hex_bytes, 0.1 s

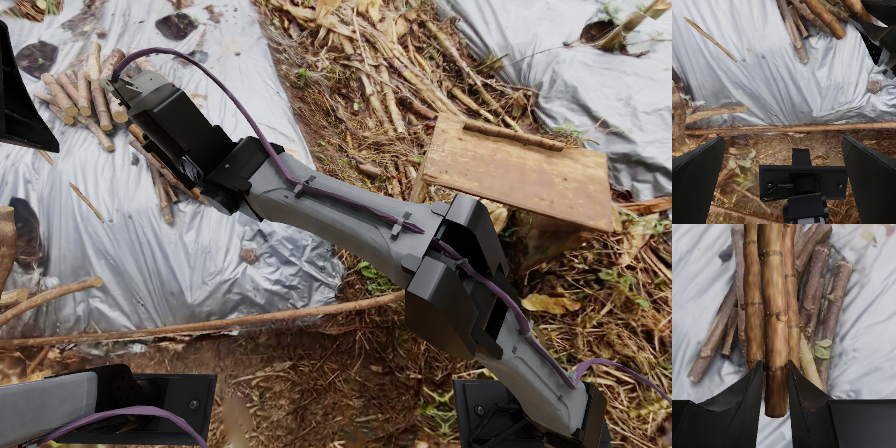R -256 419 320, -66 44 61, 67 -1 74, 18. L -353 247 219, -1 88 48, 100 1 0, 87. Camera 553, 0 90 43, 100 0 0

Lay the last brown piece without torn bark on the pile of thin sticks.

7E17DF8537F68137FDFFF800800800800800800000
